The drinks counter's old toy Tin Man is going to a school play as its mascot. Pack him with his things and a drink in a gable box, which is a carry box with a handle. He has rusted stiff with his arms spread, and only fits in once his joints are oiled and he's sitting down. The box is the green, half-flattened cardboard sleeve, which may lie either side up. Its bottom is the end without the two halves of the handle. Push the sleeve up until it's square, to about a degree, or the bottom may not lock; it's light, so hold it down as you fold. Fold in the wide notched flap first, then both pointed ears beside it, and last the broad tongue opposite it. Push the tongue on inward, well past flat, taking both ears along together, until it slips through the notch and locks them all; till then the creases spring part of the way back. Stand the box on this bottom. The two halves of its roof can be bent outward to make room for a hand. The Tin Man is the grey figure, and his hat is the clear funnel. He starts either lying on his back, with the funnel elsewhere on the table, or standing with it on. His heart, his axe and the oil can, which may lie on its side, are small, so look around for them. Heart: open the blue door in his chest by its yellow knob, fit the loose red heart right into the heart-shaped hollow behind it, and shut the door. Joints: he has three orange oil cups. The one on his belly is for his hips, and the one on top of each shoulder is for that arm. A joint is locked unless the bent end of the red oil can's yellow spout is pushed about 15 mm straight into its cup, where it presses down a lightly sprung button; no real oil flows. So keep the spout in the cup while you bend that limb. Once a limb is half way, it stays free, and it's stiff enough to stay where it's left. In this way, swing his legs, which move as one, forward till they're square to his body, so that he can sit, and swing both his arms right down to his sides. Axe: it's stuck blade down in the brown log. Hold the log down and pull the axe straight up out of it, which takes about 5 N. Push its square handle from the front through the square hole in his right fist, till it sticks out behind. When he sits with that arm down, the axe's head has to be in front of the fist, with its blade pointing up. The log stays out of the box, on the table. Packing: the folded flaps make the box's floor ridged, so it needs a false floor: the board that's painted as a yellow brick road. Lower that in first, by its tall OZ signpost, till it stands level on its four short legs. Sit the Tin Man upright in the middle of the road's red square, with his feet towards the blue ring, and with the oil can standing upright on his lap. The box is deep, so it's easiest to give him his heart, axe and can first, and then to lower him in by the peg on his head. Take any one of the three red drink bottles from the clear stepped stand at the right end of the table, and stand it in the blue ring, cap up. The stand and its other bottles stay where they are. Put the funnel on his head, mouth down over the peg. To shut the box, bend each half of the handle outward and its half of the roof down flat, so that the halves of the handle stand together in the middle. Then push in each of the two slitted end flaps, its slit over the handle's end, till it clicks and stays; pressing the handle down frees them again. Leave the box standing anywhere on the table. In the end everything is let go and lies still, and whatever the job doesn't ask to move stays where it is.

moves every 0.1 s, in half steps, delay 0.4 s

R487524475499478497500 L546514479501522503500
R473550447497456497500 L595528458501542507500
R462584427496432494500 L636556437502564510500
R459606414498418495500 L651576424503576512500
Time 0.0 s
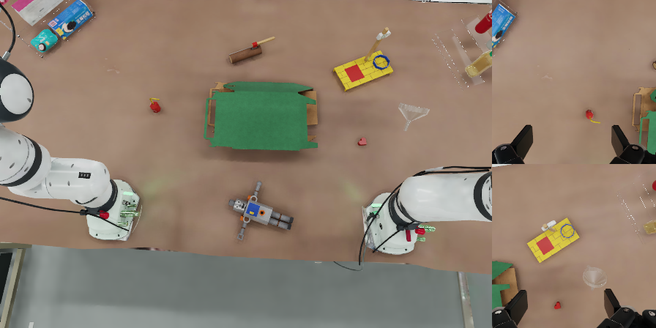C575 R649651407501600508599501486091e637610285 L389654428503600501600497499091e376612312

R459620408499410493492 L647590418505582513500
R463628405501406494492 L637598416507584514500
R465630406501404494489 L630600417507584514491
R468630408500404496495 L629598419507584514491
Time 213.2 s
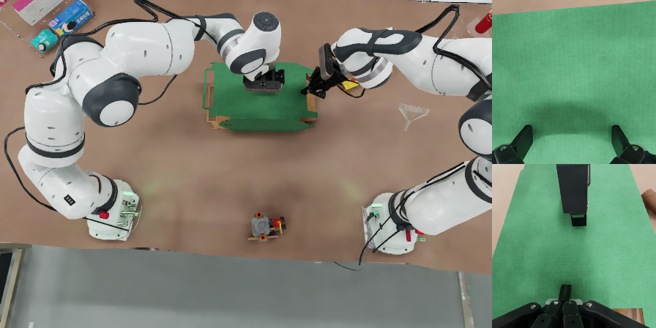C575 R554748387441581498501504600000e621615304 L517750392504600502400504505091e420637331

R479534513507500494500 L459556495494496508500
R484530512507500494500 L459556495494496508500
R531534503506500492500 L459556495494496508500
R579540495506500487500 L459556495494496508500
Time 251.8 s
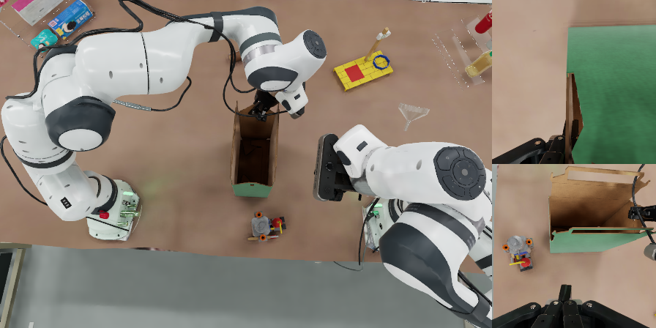C575 R542673289477595523510479597000e648649209 L505716350464593499494497400004e417627316

R342506512493498501500 L482518516507496503496
R341506509493498501500e398430569 L482518516507496503496
R379504506492496503500e426444559 L481518518507496503496
R418500503492496503500 L481518518507496503496
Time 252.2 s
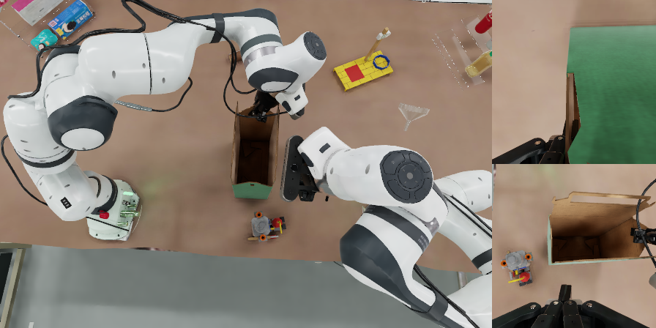C575 R525675291479594525511477597000e637644211 L505717350464593499494497400004e418627316

R451496503494496504500 L481518518507496503496
R467496501496498505500 L482518516507496503496
R471500501 L481518518507496503496
R475502502 L479518517507496503496
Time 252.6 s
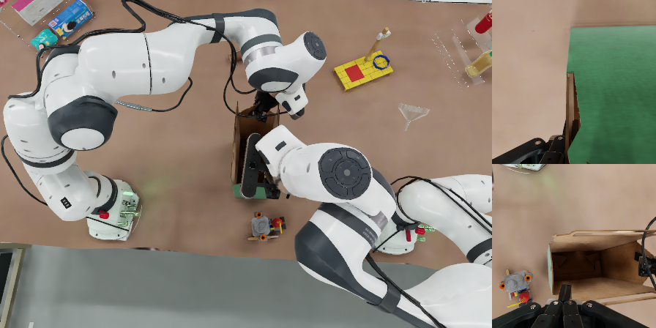C575 R509676292479595524511478597000e626638216 L505717350464593499494497400004e418627316

R477504503 L479518517507496505496
R476504505 L479518517507496505496
R476504505 L480518515507496505496
R476504505 L480518515507496505496
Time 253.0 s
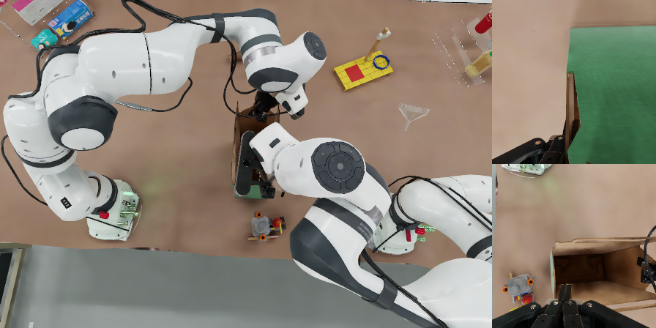C575 R508675292479595523511479597000e625637218 L505717350464593499494497400004e418627316

R476504505 L479518517507496505496
R476504505 L479518517507496505496
R479504504 L480518515507496505496
R484504502 L480518515507496505496
R490502502 L480518515507496505496
R495500502 L480518515507496505496
L479518517507496505496
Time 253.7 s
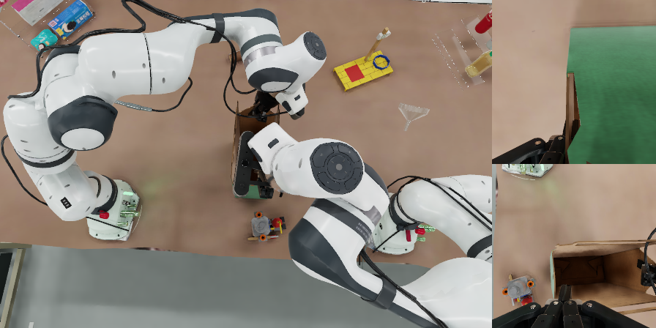C575 R506676292477595523511479597000e624636218 L505717350464593499494497400004e418627316

L480518515507496505496
L480518515507498505496
L481518514507498505496
L479518513505498504496
